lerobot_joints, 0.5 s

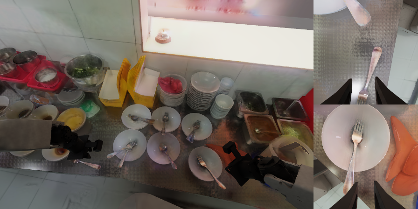R joints -57 -63 96 122 -72 -48 -16, 398 -146 169, 20 28 -94, 82 -57 1, 21. L joints 30 96 -85 -117 25 23 24, 249 455 114, 7 -16 -98, -93 -36 0, 30. Torso joints -79. Base. Head 21 53. Camera 132 78 834, 56 21 -80, 36 -93 1
{"right_j1.pos": -57.3, "right_j2.pos": -62.9, "right_j3.pos": 96.0, "right_j4.pos": 122.2, "right_j5.pos": -72.4, "right_j6.pos": -48.4, "right_j7.pos": -16.3, "right_grip.pos": 24, "left_j1.pos": 30.5, "left_j2.pos": 96.1, "left_j3.pos": -84.9, "left_j4.pos": -116.9, "left_j5.pos": 25.5, "left_j6.pos": 23.0, "left_j7.pos": 23.6, "left_grip.pos": 33, "t1.pos": -78.6, "forward.pos": 0.0, "left.pos": 0.0, "turn_left.pos": 0.0, "pan.pos": 20.7, "tilt.pos": 53.4}

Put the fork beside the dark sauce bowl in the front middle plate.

{"right_j1.pos": -57.3, "right_j2.pos": -62.9, "right_j3.pos": 96.0, "right_j4.pos": 122.2, "right_j5.pos": -72.4, "right_j6.pos": -48.4, "right_j7.pos": -16.3, "right_grip.pos": 25, "left_j1.pos": 28.6, "left_j2.pos": 98.5, "left_j3.pos": -85.6, "left_j4.pos": -115.4, "left_j5.pos": 16.6, "left_j6.pos": 15.1, "left_j7.pos": 26.8, "left_grip.pos": 35, "t1.pos": -78.6, "forward.pos": 0.0, "left.pos": 0.0, "turn_left.pos": 0.0, "pan.pos": 20.7, "tilt.pos": 53.4}
